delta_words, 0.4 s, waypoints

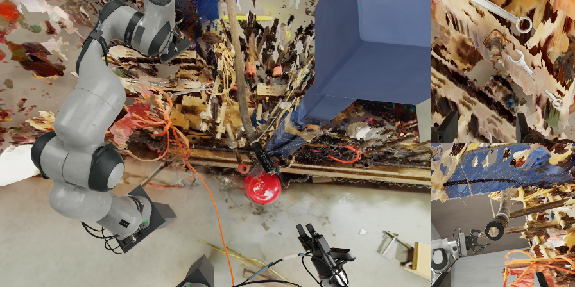R 332 949 -45, -44 0 90, -16 99 -7, 76. L -214 821 633, -18 96 22, -77 0 -63, 56. Camera 2101, 0 96 28, 100 0 0

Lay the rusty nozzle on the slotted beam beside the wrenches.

R right 0 tipaway 0 close 1 L right 6 up 1 near 2 tipnear 1 cw 1 tipright 1 close 1
